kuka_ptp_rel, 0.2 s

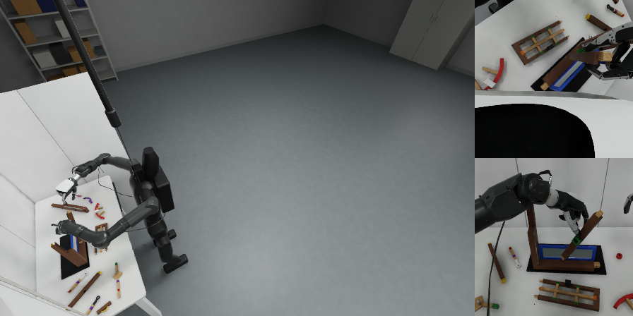R joints -52 -64 34 -20 -11 8 29, 472 -180 317, 8 48 -87, 63 65 42, 43, tips -61 120 175, -55 187 167, -41 122 106, -58 127 97, -85 124 93. L joints -80 26 -62 24 -11 16 -43, 508 -41 236, -41 -28 -87, 75 -65 -14, 19, tips -6 133 184, -6 172 179, 5 124 115, 24 130 113, 45 130 116. Camera -29 1224 1692, -37 -59 -72, -84 53 0

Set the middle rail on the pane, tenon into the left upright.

R: PTP_REL {A1 -5.90, A2 3.39, A3 2.67, A4 3.90, A5 -0.67, A6 -0.57, A7 4.65}
R: GRIP(43.0)
L: PTP_REL {A1 0.24, A2 -3.12, A3 -0.35, A4 5.13, A5 0.00, A6 0.44, A7 0.39}
L: GRIP(0.0)
